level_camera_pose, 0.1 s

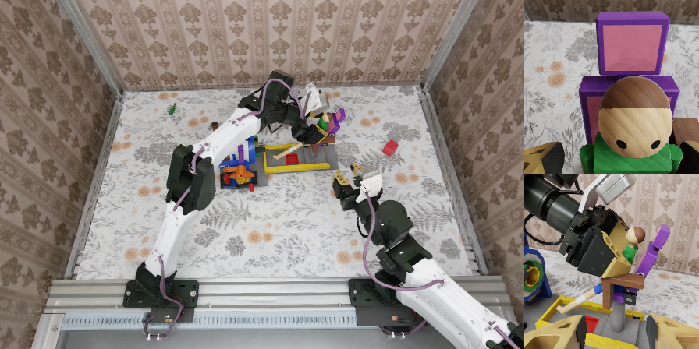R 189 732 413, -34 2 94, 94 -2 34, 36. L 147 766 591, 87 48 6, 8 0 -100, 68. Camera 948, -3 87 49, 100 3 0
R547683353466502594594498534036 L537692398587548506508500400068

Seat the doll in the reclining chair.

L532687397587548506507499400068
